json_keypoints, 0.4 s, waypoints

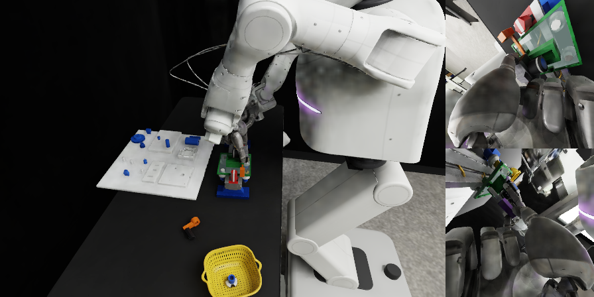R 338 -21 176, -12 90 -42, -98 -18 -10, 13, tips -42 -84 194, -41 -104 195, -24 -78 97, -5 -82 91, 16 -87 80. L 324 96 132, -15 19 -97, 14 -97 -21, 58, tips -52 63 200, -52 136 200, -25 77 99, -5 79 94, 14 83 85. Camera 247 833 733, 15 -78 -61, -98 -19 0
{"right": {"points": [351.9, -129.2, 226.1, 353.6, -18.2, 177.7, 321.7, -24.0, 174.3], "thumb": [-41.5, -84.4, 193.8], "index": [-40.9, -104.4, 194.7], "middle": [-24.4, -78.0, 96.7], "ring": [-4.6, -81.9, 91.5], "little": [16.1, -87.4, 80.5]}, "left": {"points": [342.6, 73.0, 248.7, 329.6, 58.0, 124.0, 318.9, 133.8, 140.6], "thumb": [-51.7, 62.7, 199.5], "index": [-52.4, 135.8, 199.9], "middle": [-25.3, 76.8, 99.4], "ring": [-5.2, 79.2, 94.0], "little": [13.8, 82.6, 84.6]}}

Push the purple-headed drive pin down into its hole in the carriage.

{"right": {"points": [351.9, -129.1, 226.2, 347.3, -19.2, 177.0, 327.8, -22.8, 174.9], "thumb": [-41.6, -84.2, 193.9]}, "left": {"points": [350.9, 73.6, 248.7, 335.5, 79.7, 128.6, 330.5, 113.2, 135.9], "thumb": [-51.8, 62.5, 199.6], "little": [13.7, 82.7, 84.5]}}
